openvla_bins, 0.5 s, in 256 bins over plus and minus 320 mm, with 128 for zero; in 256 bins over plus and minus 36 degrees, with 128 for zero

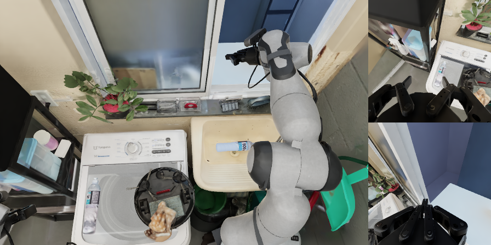R 204 -301 1052, -67 -18 72, 67 -58 48, 4. L -548 299 766, -16 6 99, 93 -31 17, 88. Camera 1406, 0 -48 -88

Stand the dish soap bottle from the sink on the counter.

147 171 153 53 176 205 202 128 128 128 128 128 128 255
